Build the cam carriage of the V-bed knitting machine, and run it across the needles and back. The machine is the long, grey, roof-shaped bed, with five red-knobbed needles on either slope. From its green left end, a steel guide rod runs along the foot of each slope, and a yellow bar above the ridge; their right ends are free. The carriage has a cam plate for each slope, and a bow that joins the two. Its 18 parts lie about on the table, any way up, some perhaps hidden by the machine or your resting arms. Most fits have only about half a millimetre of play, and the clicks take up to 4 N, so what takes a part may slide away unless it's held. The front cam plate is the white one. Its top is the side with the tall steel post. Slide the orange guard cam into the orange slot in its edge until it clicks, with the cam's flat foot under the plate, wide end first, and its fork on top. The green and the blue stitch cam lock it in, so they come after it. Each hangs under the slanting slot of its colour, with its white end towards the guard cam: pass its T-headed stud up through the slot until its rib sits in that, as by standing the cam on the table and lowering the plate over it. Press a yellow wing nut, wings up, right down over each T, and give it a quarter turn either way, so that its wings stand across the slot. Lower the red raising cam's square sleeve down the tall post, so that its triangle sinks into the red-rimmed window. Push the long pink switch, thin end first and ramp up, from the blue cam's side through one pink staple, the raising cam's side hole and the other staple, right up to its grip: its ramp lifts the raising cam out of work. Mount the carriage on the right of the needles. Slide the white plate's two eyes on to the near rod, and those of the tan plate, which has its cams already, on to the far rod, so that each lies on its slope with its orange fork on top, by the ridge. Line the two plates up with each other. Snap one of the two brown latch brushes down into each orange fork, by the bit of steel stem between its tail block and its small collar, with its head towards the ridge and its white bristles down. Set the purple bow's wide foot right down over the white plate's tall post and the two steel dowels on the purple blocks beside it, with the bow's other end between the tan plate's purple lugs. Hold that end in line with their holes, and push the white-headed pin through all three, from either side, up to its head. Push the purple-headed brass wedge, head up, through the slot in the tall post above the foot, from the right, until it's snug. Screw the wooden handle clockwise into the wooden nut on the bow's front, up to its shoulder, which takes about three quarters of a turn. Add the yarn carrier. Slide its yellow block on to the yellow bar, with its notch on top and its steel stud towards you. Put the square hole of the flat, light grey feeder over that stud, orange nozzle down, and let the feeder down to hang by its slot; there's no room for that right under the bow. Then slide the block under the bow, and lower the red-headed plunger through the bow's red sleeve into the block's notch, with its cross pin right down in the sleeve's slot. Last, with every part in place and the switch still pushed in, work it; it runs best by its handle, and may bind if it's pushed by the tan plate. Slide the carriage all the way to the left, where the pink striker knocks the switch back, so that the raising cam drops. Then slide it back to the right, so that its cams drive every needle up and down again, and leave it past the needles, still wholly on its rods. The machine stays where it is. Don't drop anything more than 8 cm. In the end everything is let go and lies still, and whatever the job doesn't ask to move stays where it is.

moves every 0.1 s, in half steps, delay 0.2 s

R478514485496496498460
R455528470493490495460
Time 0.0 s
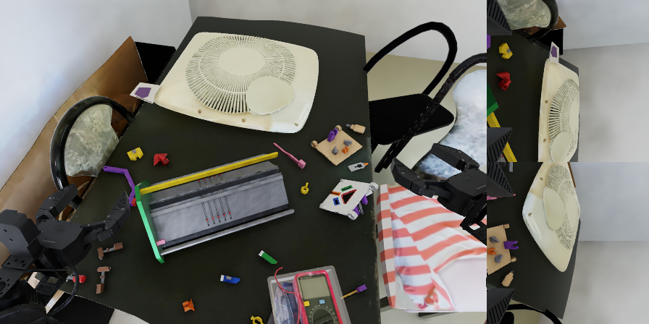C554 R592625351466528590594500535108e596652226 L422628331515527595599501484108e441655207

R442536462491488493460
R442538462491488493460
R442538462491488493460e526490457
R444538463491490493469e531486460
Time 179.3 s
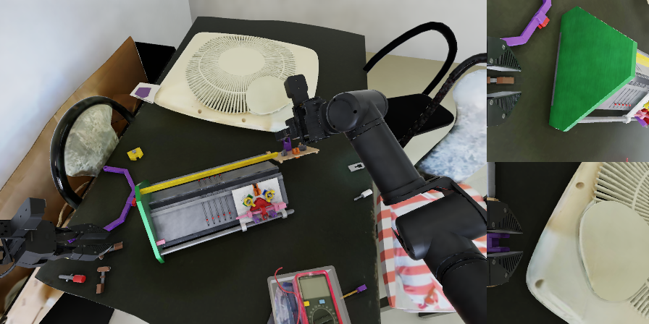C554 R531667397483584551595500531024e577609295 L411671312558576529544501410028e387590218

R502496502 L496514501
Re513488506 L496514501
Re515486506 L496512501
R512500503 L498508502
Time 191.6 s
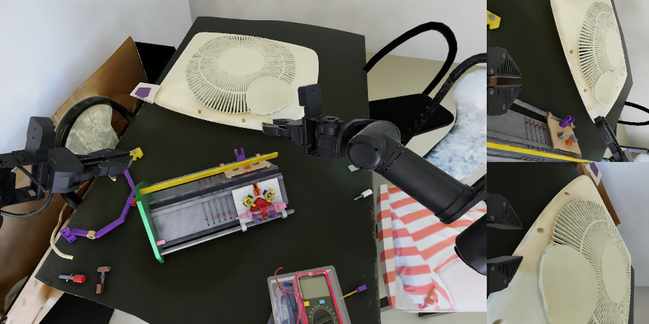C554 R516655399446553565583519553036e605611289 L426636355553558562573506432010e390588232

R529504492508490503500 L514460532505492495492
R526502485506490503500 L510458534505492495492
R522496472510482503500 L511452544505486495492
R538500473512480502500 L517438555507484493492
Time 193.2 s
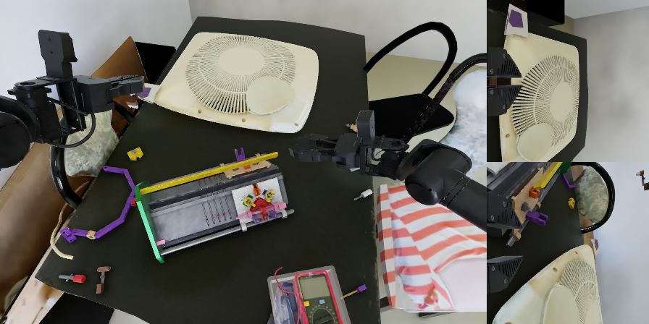C554 R535654371415537537541505591036e631608271 L438604392528547583596490473010e402586257

R525512431503476494500 L530480536493478491492
R525512431502476496500 L534486535493480491492
R525512433502478496500 L537498527489480493492
R525514431503478494500 L542508519487480492492
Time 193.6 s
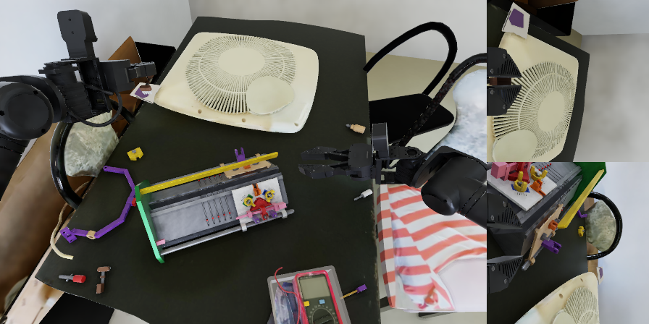C554 R539655357411539523526501597036e636605267 L443602399517552584598484490010e410586266

R527514431501478494500 L546510518487482492492
R517508458501488496500e512500481 L549524510483484494492
R508504487e503506488 L556534503481484494492
L554534501482486496492e551520531
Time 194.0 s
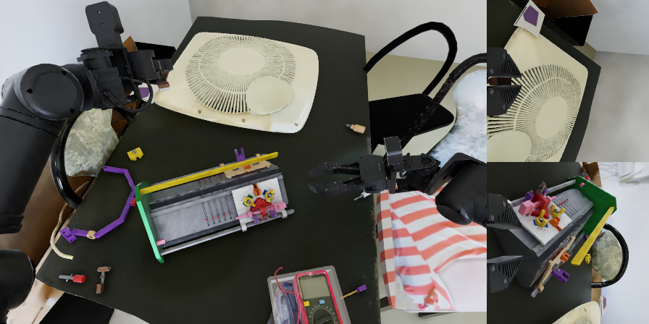C554 R543658347410542513514500599036e639604264 L451606402509559580598479504010e418587272

L551540494484488498492e545524526
L552544486482490496492
L554548485482490498492
L535526492490494499492
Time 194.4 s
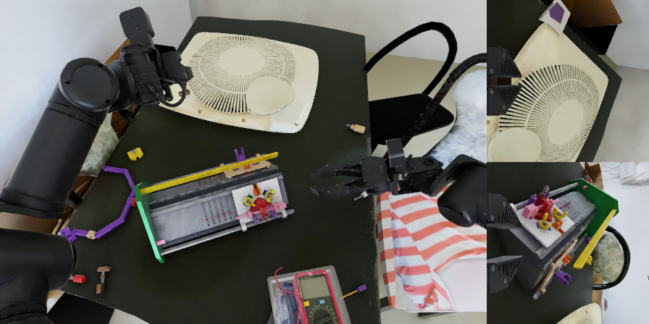C554 R543657347410542513514500599036e639604262 L462616400502571571596480517010e427590278

L534528488490496499492
L535538482486492500492
L553550478484494500492
L534530486490496499492
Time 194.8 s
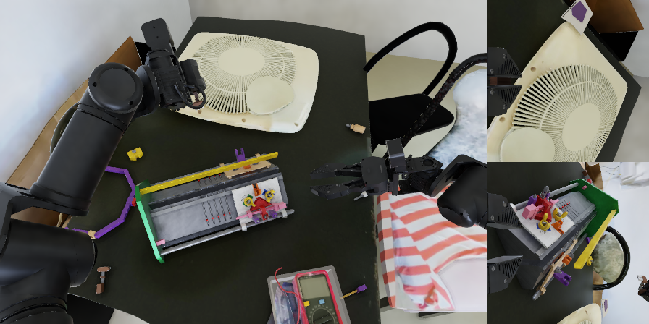C554 R543657347410542513514500599036e639604262 L468623397499576565595481523010e432592280

L528530483490498501492
L535538478488496502492
L550550472486498502492
L533532482490498501492
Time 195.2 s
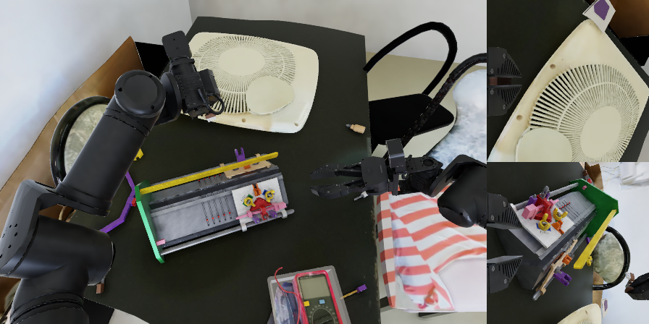C554 R543657347410542513514500599036e639604262 L476632392496582556595485528010e437595282

L527532481490498501492
L533540476488498500492
L544552469486500502492
L529532479492500501492
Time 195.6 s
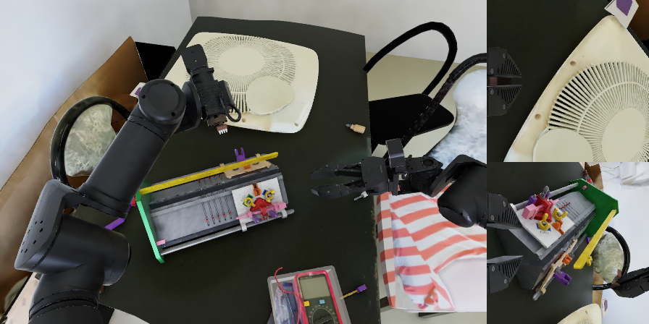C554 R543657347410542513514500599036e639604262 L482640388495586550595488530010e441597283

L527530479492500501492
L532540472488498502492
L540548467487500504492e520500504
L527532479492500503492e508492503
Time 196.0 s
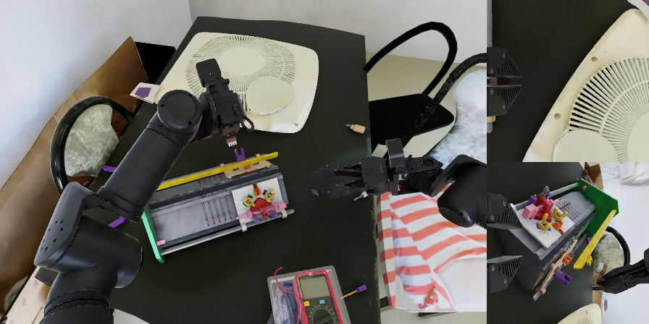C554 R543657347410542513514500599036e639604262 L488648383493590543595493531010e445600283

L514522486495502505492
L516520486494500503492
L520522482494500501492
L516518486496500501492
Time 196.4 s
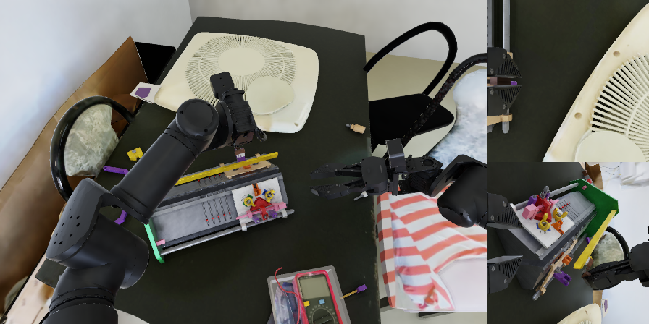C554 R543657347410542513514500599036e639604262 L493655378490592537595497531010e448600283

L511514489496500501492e499484504
L513510492e499478506
L500504498499500504492
L503506494
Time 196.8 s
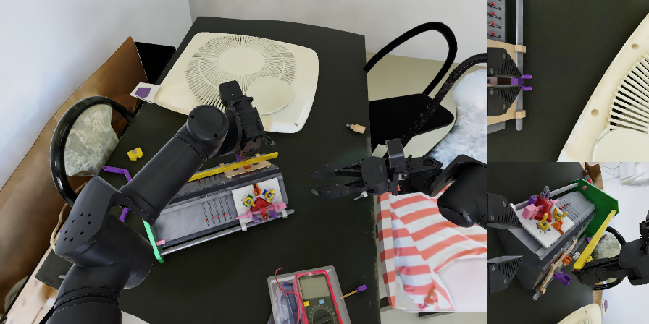C554 R543657347410542513514500599036e639604262 L495659376490593534595499531010e449600284

L509506495498502500492
L511506493496502499492e503486504
L509504495e501480504
L502494502
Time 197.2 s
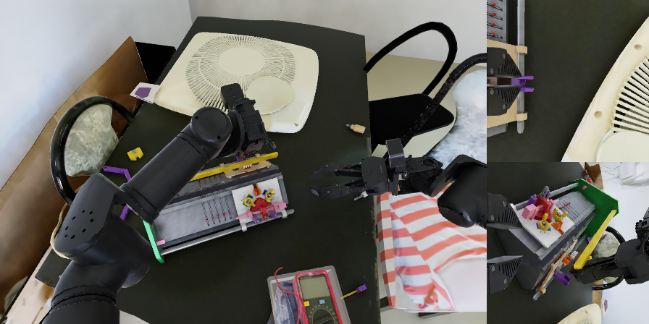C554 R543657347410542513514500599036e639604262 L496661374490594532595500531010e449599284

L500494502
L502494502
L502496502
L502494502
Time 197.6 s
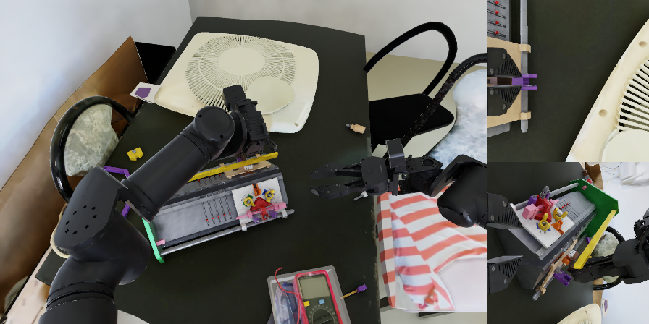C554 R543657347410542513514500599036e639604262 L496661374489594532595501531010e449597284

L502494502
L502494502
L502496502
L502496502
L500496502
L502496502
L502496502
hold
L502496500
L502496500
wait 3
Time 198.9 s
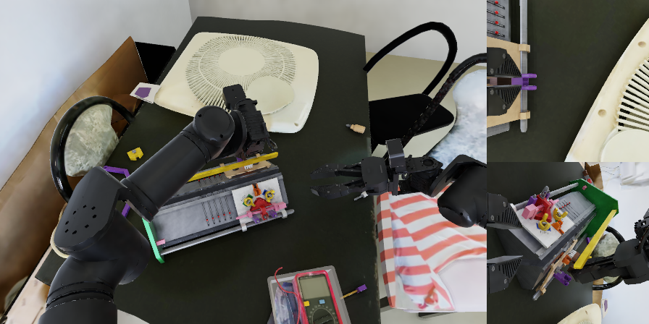C554 R543657347410542513514500599036e639604262 L496661374489594532595500531010e449597284

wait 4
L502500498502500500492
L502502498504500501492
L503508494
L501512490
L501514490e490492501
L501514490e492488501
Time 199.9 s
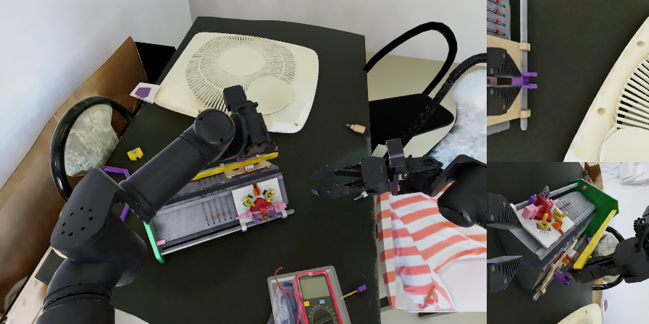C554 R543657347410542513514500599036e639604262 L497661374490594534595499531010e447598284

L501512492
L503514490
L503510492
L501508496
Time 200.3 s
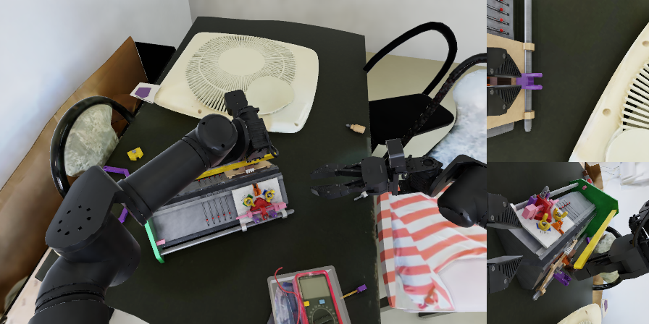C554 R543657347410542513514500599036e639604262 L498663372490593534595499531010e446597284

L500506498
L500506498
L501506496
L501506496
L501506496
L501506496
L500506498e504494502
L500506498e504492502
L500504498
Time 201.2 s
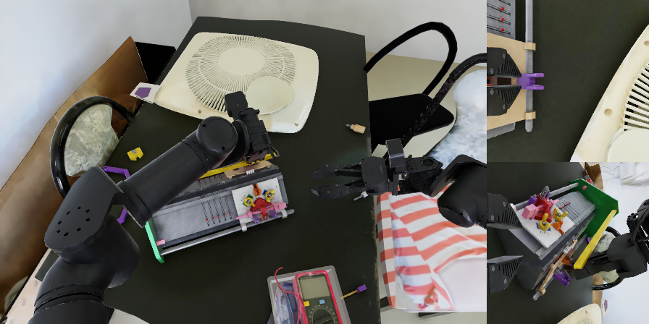C554 R543657347410542513514500599036e639604262 L498663372489593534595499531010e446597284

L501504496
L501504496
L501504496
L500502500500500500514
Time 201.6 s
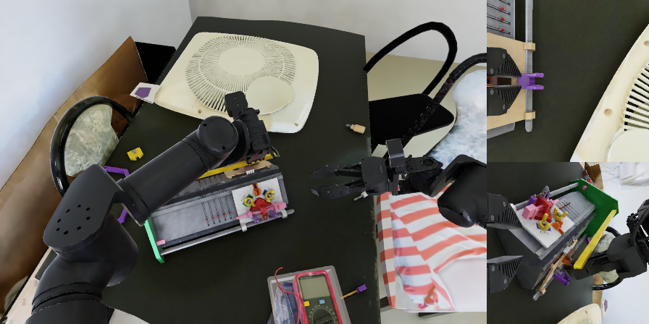C554 R543657347410542513514500599036e639604262 L497663372489593534595499531010e446596284

L502498502500500500514
L502498502500500500512
L502496502500500500505
L504496502
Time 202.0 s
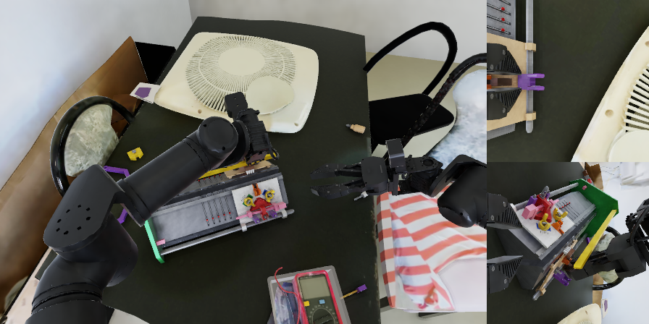C554 R543657347410542513514500599036e639604262 L497664372489593534595500531021e446596284

L504494502
L502494502
L502496502
L502496502
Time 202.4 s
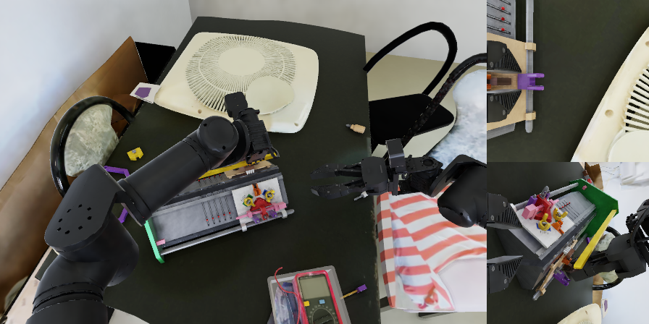C554 R543657347410542513514500599036e639604262 L497663372489593534595500531022e446596284

L502496502
L502496502
L502496502
L502496500
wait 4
L501482494
L503464488
L505452489
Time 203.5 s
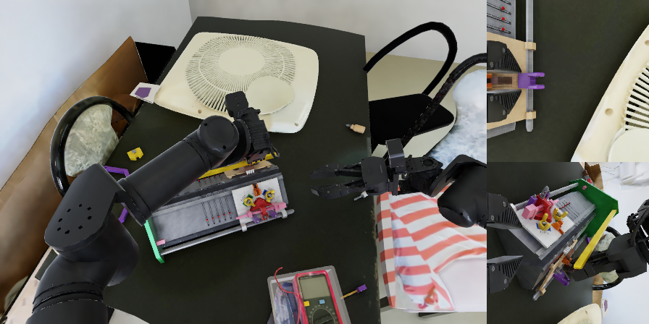C554 R543657347410542513514500599036e639604262 L498661371489594534595500531022e445595284

L505452491
L497446490
L493438489e474454499
L473424474500502498507e451442490
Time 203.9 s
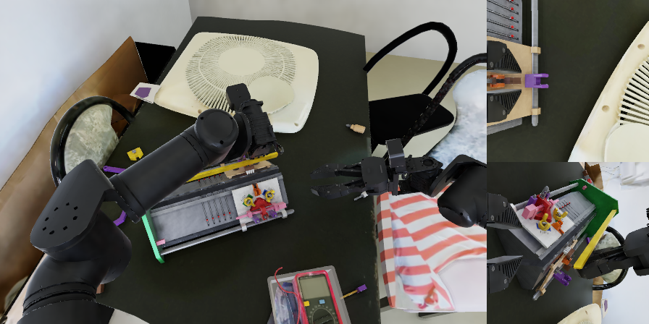C554 R543657347410542513514500599036e639604262 L498651368490594533595500531022e440591283

L450414461500504500507
L443434459496504499505
L453454458496506499500
L453464456496506499500e445458471
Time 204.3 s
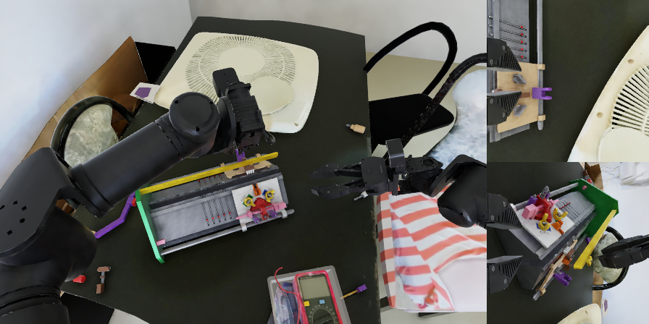C554 R543657347410542513514500599036e639604262 L490638360491595531596500529027e431582280

L473476472e466454480
L467480476498502502500
L457484460494504499500
L443478455
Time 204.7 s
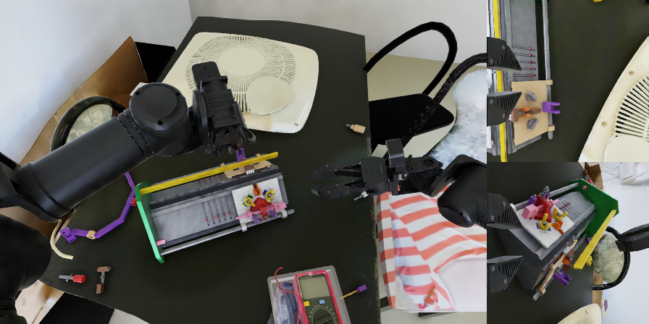C554 R543657347410542513514500599036e639604262 L483633353492596529597500526027e421577275

L467484472e467470474
L470490470498504500500e469468472
L453490460496504501500
L442490452494504499500
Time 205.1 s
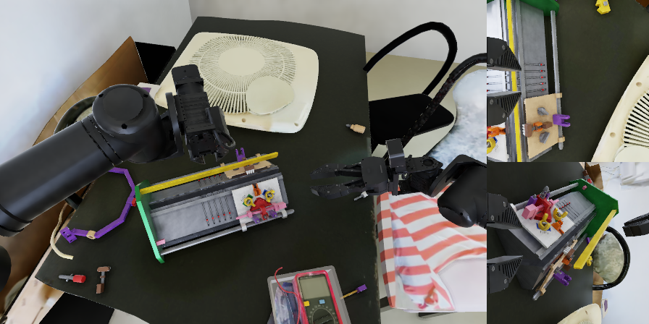C554 R543657347410542513514500599036e639604262 L476630347494596527597500524027e414574269

L468494470
L466496469
L457498456496504499500e465480457
L444496451494504499500e460478447
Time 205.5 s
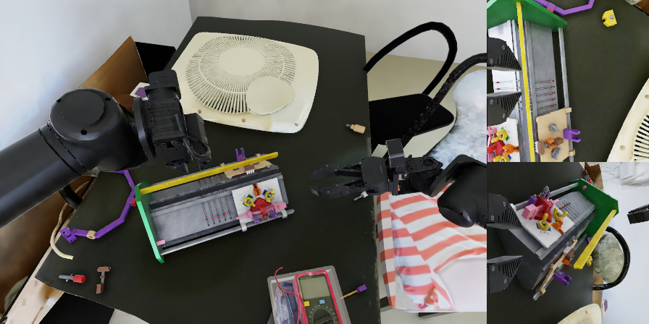C554 R543657347410542513514500599036e639604262 L467629339494597525598500522027e407572262

L463496471
L466502469
L457506456496504499500
L444508451496504499500e467496445
